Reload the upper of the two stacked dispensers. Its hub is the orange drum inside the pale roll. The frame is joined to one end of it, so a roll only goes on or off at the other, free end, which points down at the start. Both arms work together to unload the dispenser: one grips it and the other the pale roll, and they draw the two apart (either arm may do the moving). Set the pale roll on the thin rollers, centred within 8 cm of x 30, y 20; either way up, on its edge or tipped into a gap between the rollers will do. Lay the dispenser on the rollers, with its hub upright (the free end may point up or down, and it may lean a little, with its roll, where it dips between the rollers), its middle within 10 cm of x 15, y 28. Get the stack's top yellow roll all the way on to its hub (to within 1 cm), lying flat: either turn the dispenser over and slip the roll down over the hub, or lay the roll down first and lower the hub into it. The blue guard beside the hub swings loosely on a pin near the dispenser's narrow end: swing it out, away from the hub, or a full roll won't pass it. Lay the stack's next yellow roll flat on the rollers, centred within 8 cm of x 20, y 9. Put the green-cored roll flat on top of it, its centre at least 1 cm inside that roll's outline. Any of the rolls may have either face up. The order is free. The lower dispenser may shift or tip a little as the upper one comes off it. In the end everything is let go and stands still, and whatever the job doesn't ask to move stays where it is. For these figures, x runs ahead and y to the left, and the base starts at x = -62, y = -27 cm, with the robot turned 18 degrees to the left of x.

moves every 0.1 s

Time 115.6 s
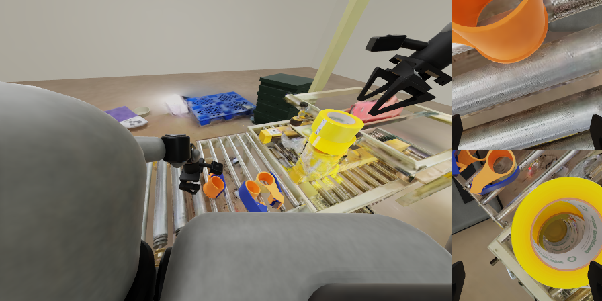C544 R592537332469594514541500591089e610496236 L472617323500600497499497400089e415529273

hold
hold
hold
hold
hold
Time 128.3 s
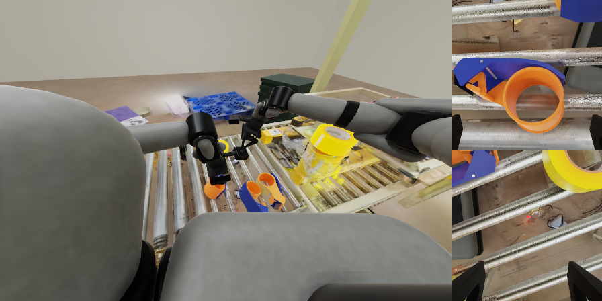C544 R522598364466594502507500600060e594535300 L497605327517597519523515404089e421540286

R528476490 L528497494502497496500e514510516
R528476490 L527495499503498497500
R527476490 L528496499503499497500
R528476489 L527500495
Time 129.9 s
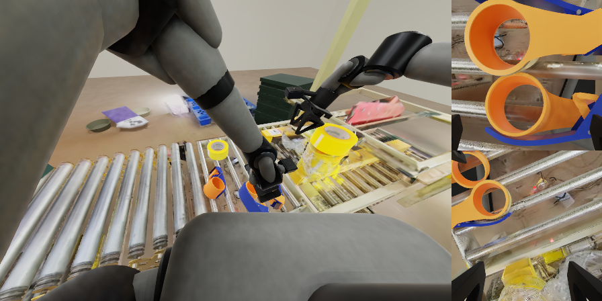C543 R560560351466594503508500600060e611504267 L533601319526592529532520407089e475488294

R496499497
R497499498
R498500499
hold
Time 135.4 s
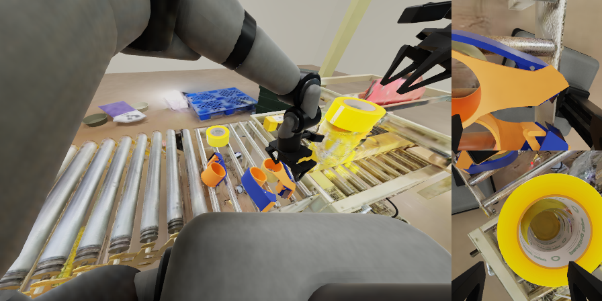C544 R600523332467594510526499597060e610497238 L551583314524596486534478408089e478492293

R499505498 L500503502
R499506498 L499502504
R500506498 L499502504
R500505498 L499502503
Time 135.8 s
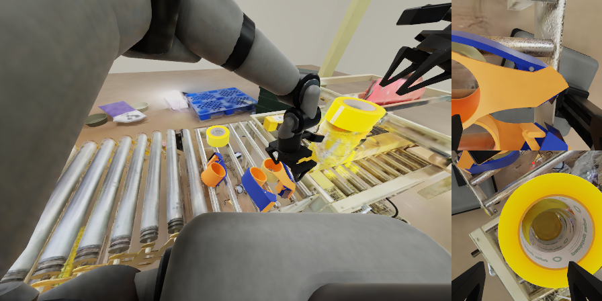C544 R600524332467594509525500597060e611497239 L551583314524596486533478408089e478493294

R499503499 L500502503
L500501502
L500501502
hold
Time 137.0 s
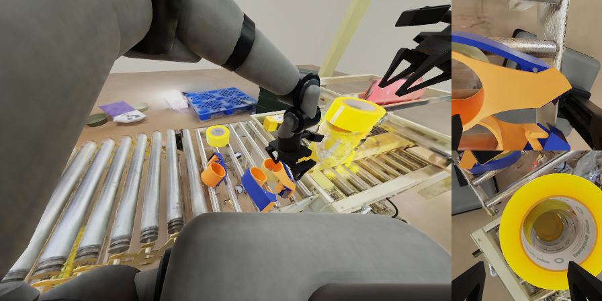C544 R600525332467594508525500597060e611497239 L551584315523596487534479408089e478493293

hold
L503499499
L504500498
L501501499
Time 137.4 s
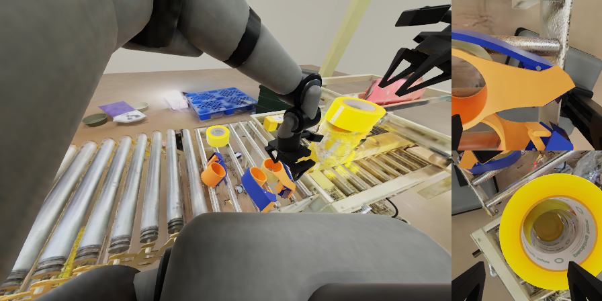C544 R600525332467594508525500597060e611497239 L551584315523597488534480408089e480491292

hold
hold
hold
hold
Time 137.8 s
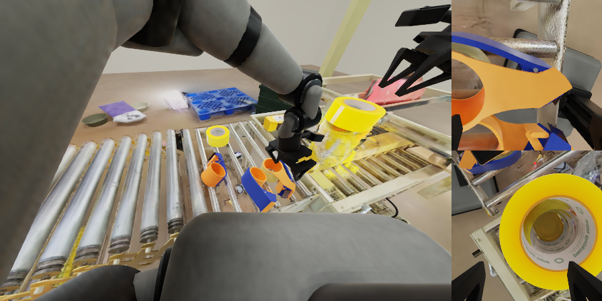C544 R600525332467594508525500597060e611497239 L551583315523596487533480408089e480491292

hold
hold
L500502499e497505504
L501502498e491514513
L501502497e484525522
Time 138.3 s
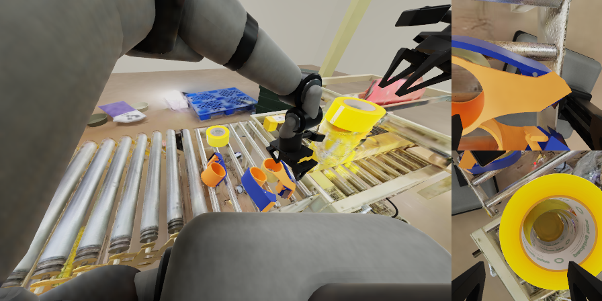C544 R600525332467594508525500597060e611497239 L553583315524596488534480408089e478494294

L498502497e480533526
L495502500e480534523
L494502502e486525515
L495502501e493512506
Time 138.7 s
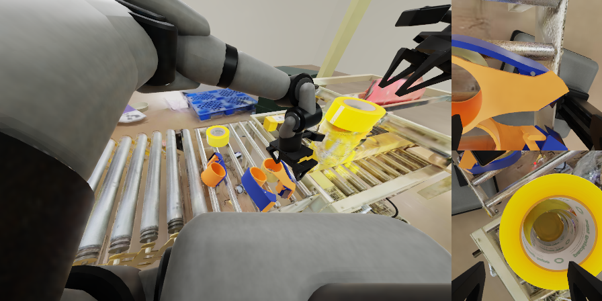C544 R600525332467594508525500597060e611497239 L552583314524596486534478409089e472504302

L497502500
L498500500
L498500500
L498500500
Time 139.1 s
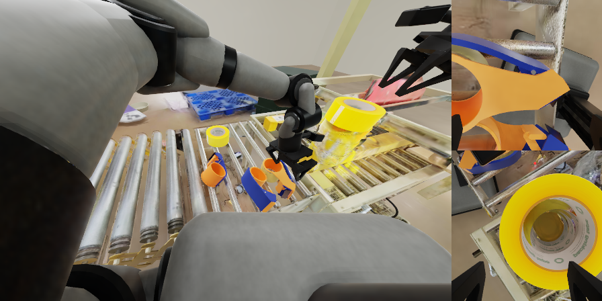C544 R600525332467594508525500597060e611497239 L552583314524596486534479408089e472504302

L498501500
L498501501
hold
hold
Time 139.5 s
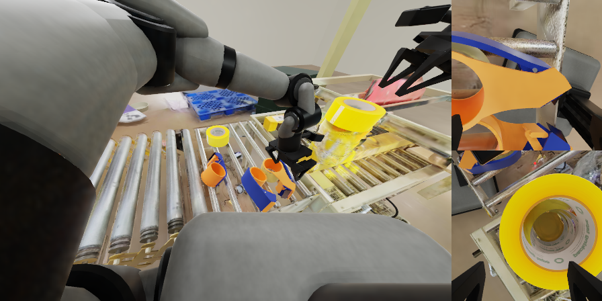C544 R600525332467594508525500597060e610496238 L551583315523596487534479408089e472504302

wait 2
Re499489497
Re495480494
R505509500e487471495 Le501496503
R508518499496502499500e483469498 Le501496503
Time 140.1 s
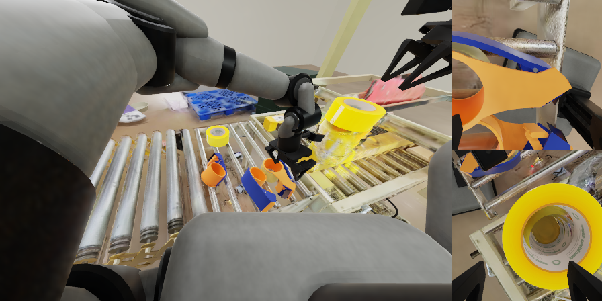C544 R599523332466594509524499597060e606489237 L551583315523596487534479408089e472504302

R507512500498502499500e481470499
R503500500e476469500 L501499499
R500495503e470469503 L502499500
R499500503e466470507 L502501500
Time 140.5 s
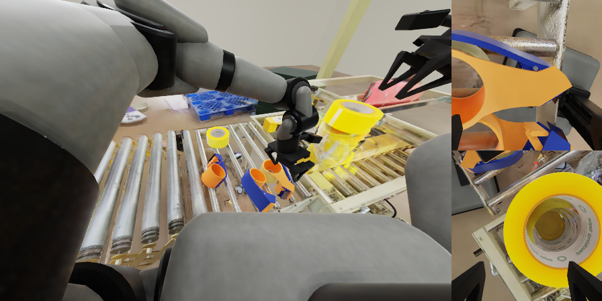C544 R598529329466594508525501597060e597485236 L549588313523596486534479408089e469508302

R498504503e464471511
R497501504e461471515
R497498504e458473517
R498498504e457475520
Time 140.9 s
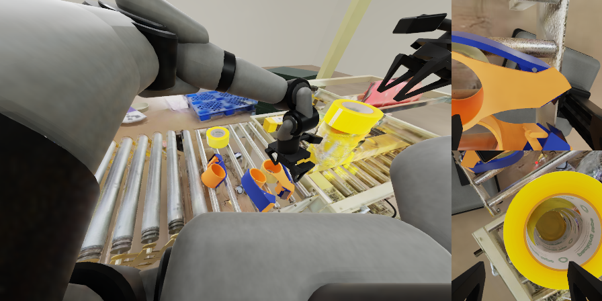C544 R598530329467594508525501597060e586477239 L549588313523596486533479408089e470508302

R498499503e457478523
R499499503e456481525
R500500503e457484527
R499499503e458488529
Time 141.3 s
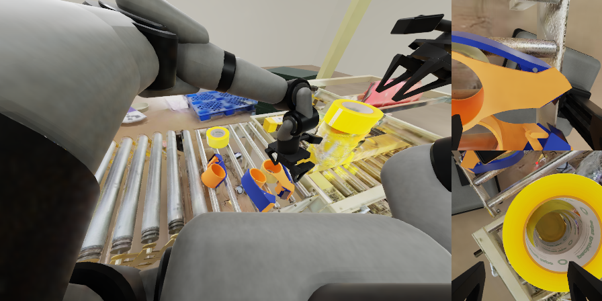C544 R598530330466594508525501597060e574472245 L549588313523596487533479408089e470508302

R499498503
R500497503
R498497503
R499498502
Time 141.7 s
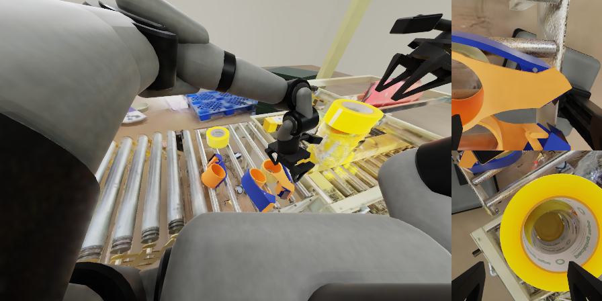C544 R598530330467594508525500597060e569471249 L549588313523596487533479408089e470508302

hold
hold
hold
hold
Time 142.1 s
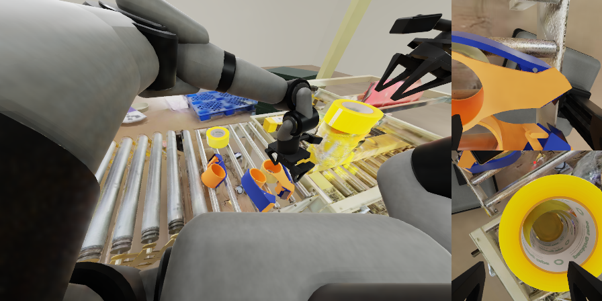C544 R598530331467594509525500597060e568471250 L549588313523596487533479408089e470508302

hold
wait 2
B497496500
B495492500
B492488500
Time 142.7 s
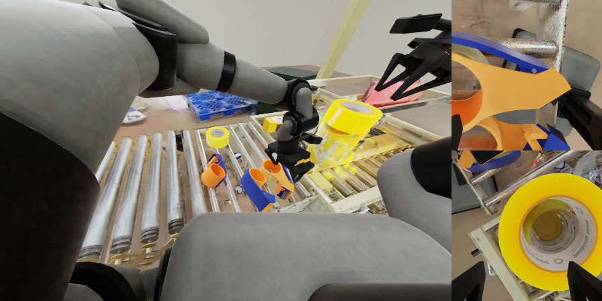C544 R598530330467594509525500597060e568471250 L550589313523596486533479408089e470508302

B489486500
B488485500
B488485500
B488484500
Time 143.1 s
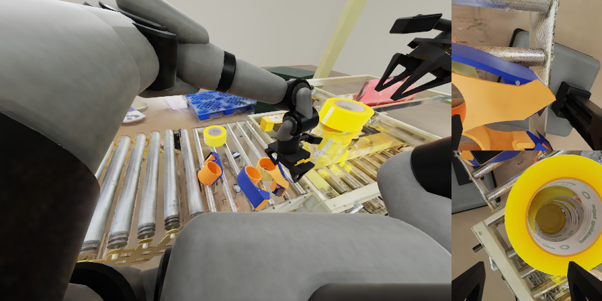C543 R603523330467594508523500597060e574464249 L554582312524596487535479409089e475502299

B488484500
B488484500
B488484500
B489484500
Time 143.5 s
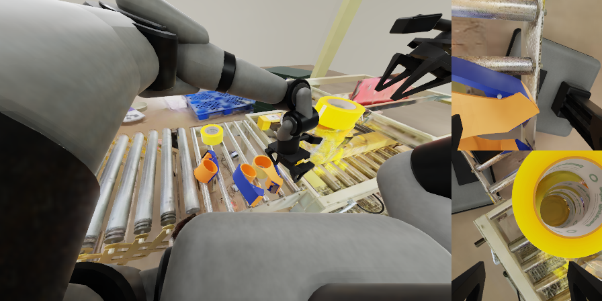C544 R599527330467594508523500597060e570467249 L550585312524596487535479409089e471505299

B489485499
B491489500
B494493500
B497496500
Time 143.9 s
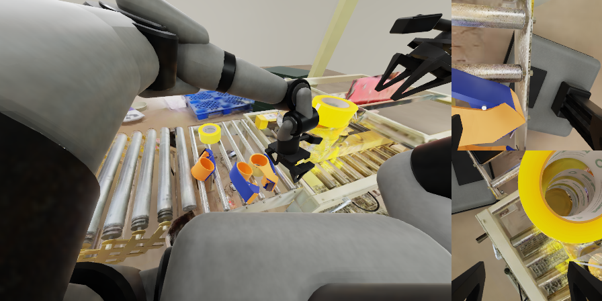C544 R600528331467594508524500597060e571469250 L552587313523596487534479408089e472507301

hold
hold
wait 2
R488503503 L492501506499501504500
R480507506 L486504512498502507500
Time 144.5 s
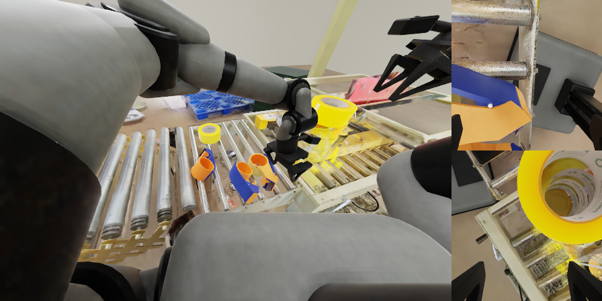C544 R598530332467594508524500597060e571469250 L549588315519597487534481408089e473507301

R477508507e507499492 L485505512496501507500
R487502505e513501489 L493501504497501503500e509489494
R489501503 L495501503497501503500e510486493
R488503504 L493499506499502504500
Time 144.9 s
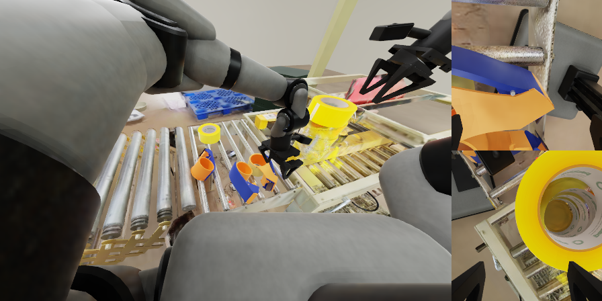C544 R592532334467594508524500597060e574469247 L545590319513598484534480408089e476506300

R487503504e513502493 L493500506498501503500
R490502503e518504491 L494500503498501503500
R491501502 L496500503498500502500
R493501502 L497499501
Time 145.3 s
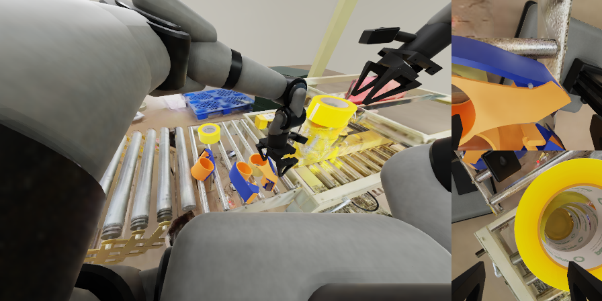C544 R589533335466594508524500597060e578470245 L543590321510598483534481408089e476506301

R494500502e515504495 L497500500498500502500
R494500502e520507493 L496500501498500502500e505495498
R493500502 L497499502498500502500e506494497
R493500502 L496499502
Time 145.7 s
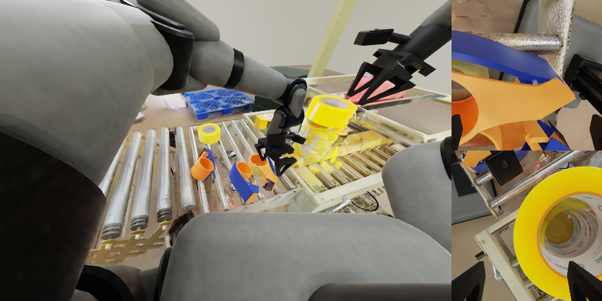C544 R587534335466594508524501597060e582472244 L542591322508598482534480408089e477506301

R496500501e513505497 L498498501
R498499501e513505497 L498499499
R498498501 L499499499
R498498500 L499499499
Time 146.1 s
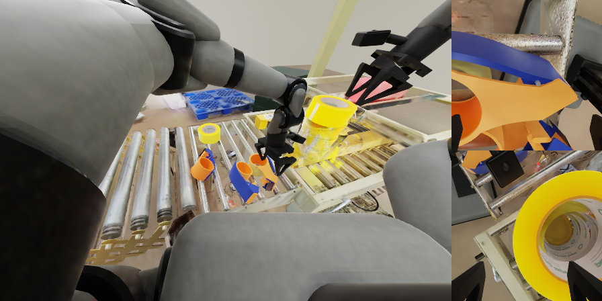C544 R587534335466594508524501597060e585473243 L542591322508598482534481408089e478506301

R499498500 L498498499
R499498500 L499498499
L498499500
L499499500
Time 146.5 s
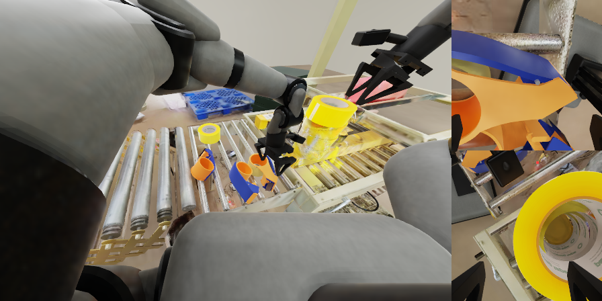C544 R587534335467594508524500597060e585473243 L542591322508598481534480408089e478506301

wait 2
R495509502 L498511498
R491519504 L498522496499501499500
R490524503 L503517491500501499500
R492525502e512506507 L506507489502501499500
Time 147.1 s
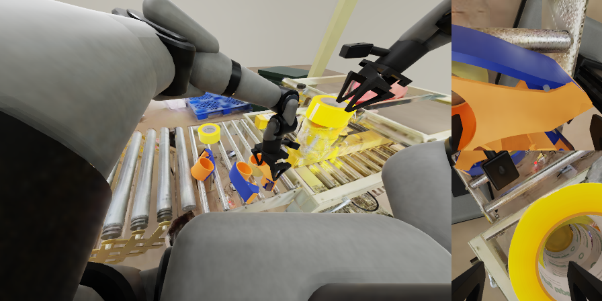C544 R584539337467594509524499597060e585473244 L540597321507598480535479409089e477508302

R493520501e512506505 L508503491507502501500
R494514501 L505505497512501503500
R496512501 L503506498513501504500
R498508500e503501504 L503502498508501502500e511488492
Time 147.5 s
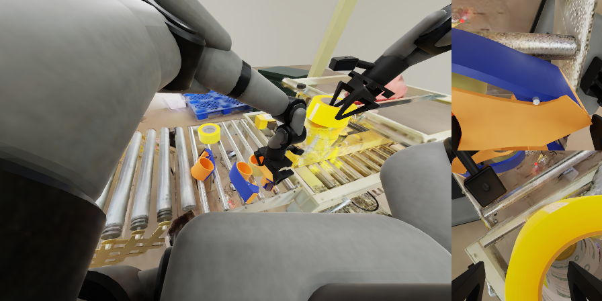C544 R581546337467594509524499597060e588475245 L541599319502600494535493407089e481505299

R498509500 L503502498508501502500e512489492
R499505501 L503501499506501501500
R500504500 L504500497502502500500
R501501500499500501460 L503499499501501499460
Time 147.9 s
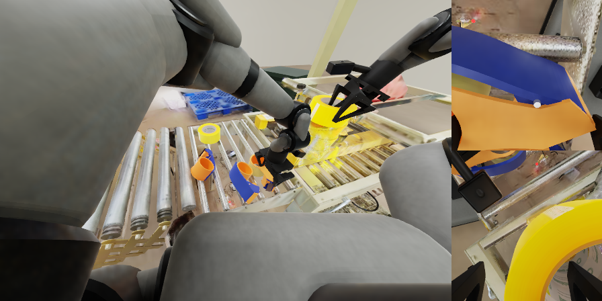C544 R581547337467594509524499597053e589475246 L541600319501600499535499406086e483503298

R501501500499500501460 L502499499501500499460
R500501499499500501460 L502499498500500499460
R500501499499500500474 L502499499500501500460
R500500500499500500474 L502499499500501500460
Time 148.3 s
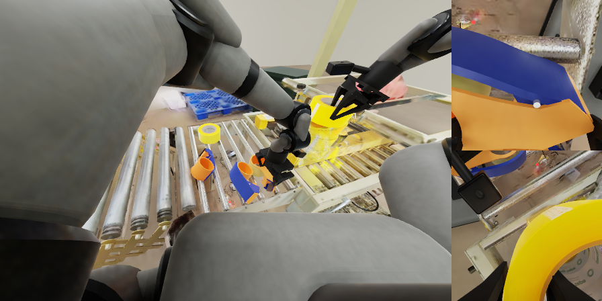C544 R581548337467594508524500597027e589476246 L542600319501600499534499406083e483503298

R500500500499500500474
R500494499 L499486505499500496490
R500489499 L497472509498500492490
R500485500 L495466514498498491490e478479488
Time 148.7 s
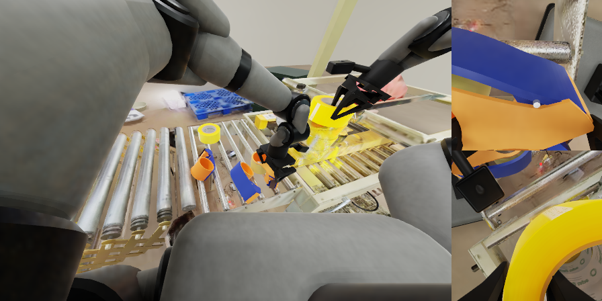C544 R580547337466594506523502597027e589476246 L542594320508600497533494406083e479501297

R500487501 L493477512499498495490e489482488
R501486503 L497480509500499496490
R500485502 L499482506499500495490
R500484503 L498481508499499495490
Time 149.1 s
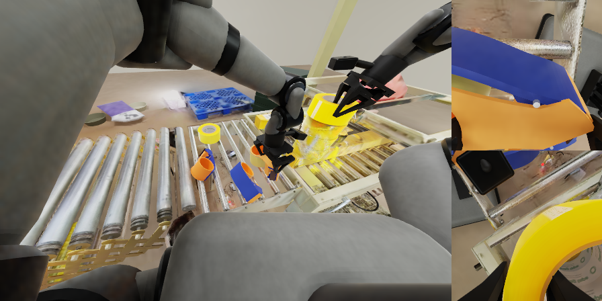C544 R581545337466594505523503597027e589475246 L541587323515599496534491406083e474496294

R500485502 L497484507499499496490
R500487502 L497488504
R500488502 L498489503499500498490
R500488502 L499490503
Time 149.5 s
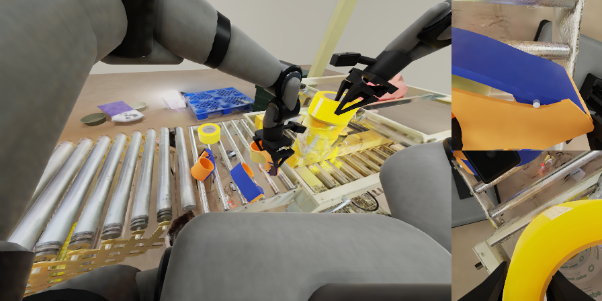C544 R581543336466594505523503597027e589475245 L540583325518598495534489407083e471495293

R500488503e502500496 L498491503499499498490
R499488503e503500496 L499492502
R499489502 L499492503
R500490502 L499492503500500498490
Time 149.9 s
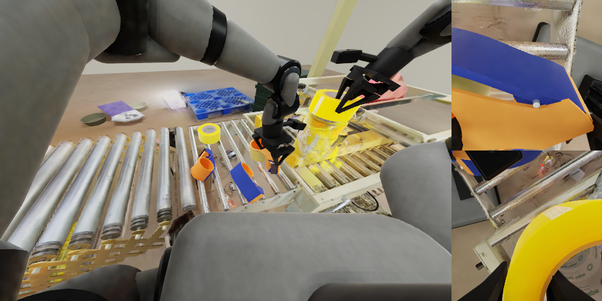C544 R580542337466594506524503597027e589475245 L540581325520598494534488407083e470495292

R501491502 L499492503
R501491502 L499494502
R500492502 L500496500
R500492502 L501496500
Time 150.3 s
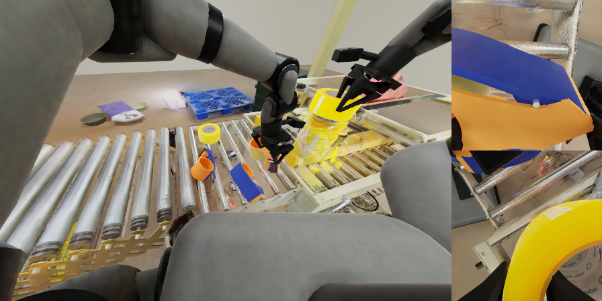C544 R581541337466594506524502597027e589475245 L540580326521598495534487407083e469495292

R500493502 L501496501
R500496501 L500497501
R500498500 L499498501
hold
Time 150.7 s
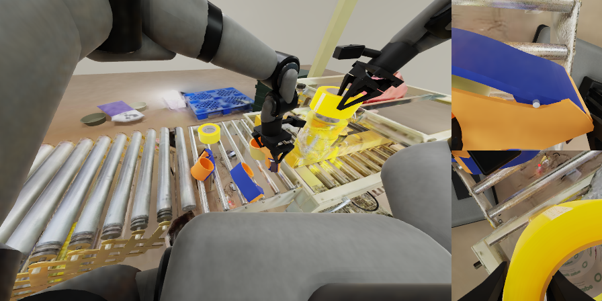C544 R581540337467594507524501597027e589475245 L540579326522598495534487407083e468494292

hold
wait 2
R488499503 L489491505502501498490
R476499506 L477482509505502497490
R473500507 L474480511506501496490
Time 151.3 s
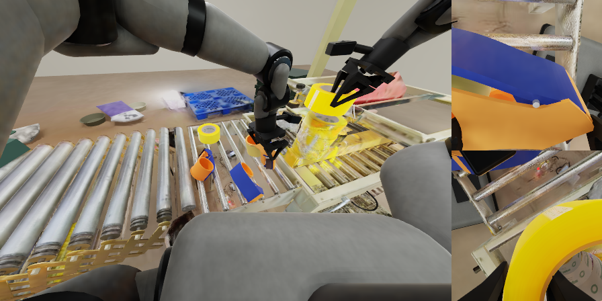C544 R576538338467594507523500597027e589475245 L535577327523597497532489406083e464493290

R477503507 L475480510506501495490
R476503508 L474480508506502495490
R476503507 L476481508506502496490
R477504507 L474482507506502496490
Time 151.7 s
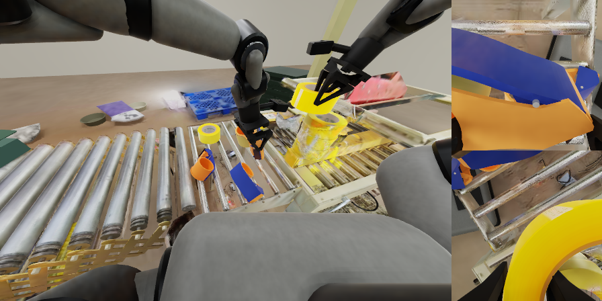C544 R564539341466594507523501597027e586474249 L524569331529596505529496404083e451490281

R475505508e500501513 L471483503506502495490
R477504507e502502512 L472486502506501496490
R478507508 L469487502506501496490
R477510509 L468489499505502496490
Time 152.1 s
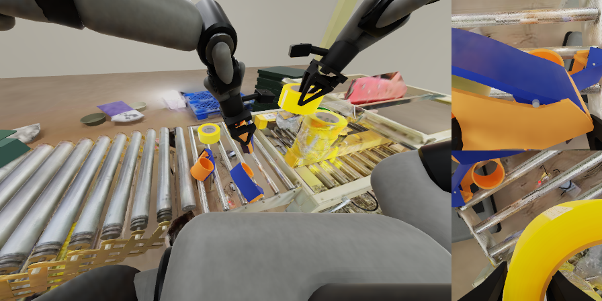C544 R554541344466594507523501597027e585475254 L512563332534593512525503403083e441489270

R478510508 L470489500505501496490
R481518508e502505517 L471489502505501496490
R480524509e506509521 L472489500505502496490
R477529507 L470488502506502496490
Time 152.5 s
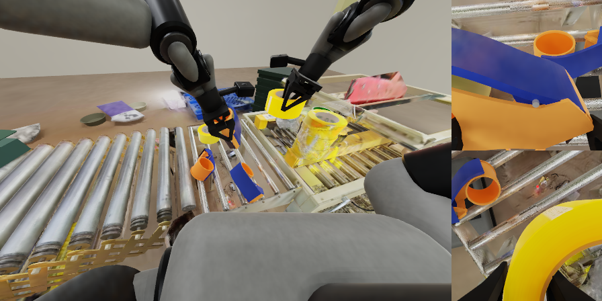C544 R545547347467594507523500597027e585476260 L500559333539590518523509403083e432490257

R481533506 L471488505506502496490
R485535505500500500490 L473489507506502496490
R486537503e508515524 L473489508505502495490
R490524501e512515518 L483493505503500497490
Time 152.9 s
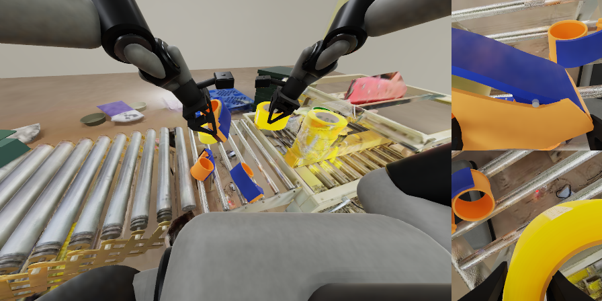C544 R539560348468594507522500597027e585480269 L490554335545586523520515403083e428492247

R491523502 L483494509503499497490
R488527506500500501490 L482493512504501497490
R484534504 L476491515505501496490
R490523503e507516518 L484496510503500497490
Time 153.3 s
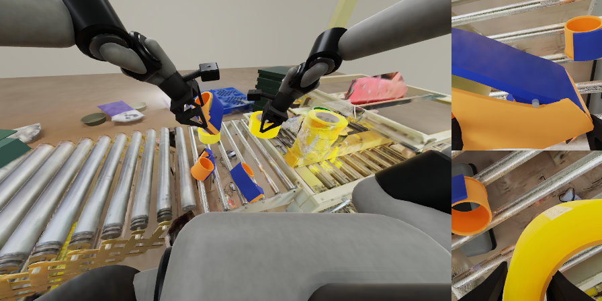C544 R535569349467594507523501597027e585484275 L484551339548583527519520404083e426494244

R490523503e509519519 L487496510503501497490
R488526507 L485494514504502497490
R485535505 L478493519505501497490
R489525501 L486494513503500498490
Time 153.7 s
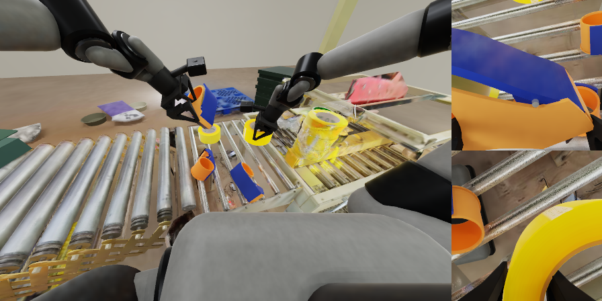C544 R530581350467594506523502597027e586491283 L477549344551580531518525405083e425495244

R489523502500499501490e506521517 L489494512503501497490
R485525506e507526520 L487493515504502496490
R486532504 L482492519505501496490
R495527501 L487496513502500498490
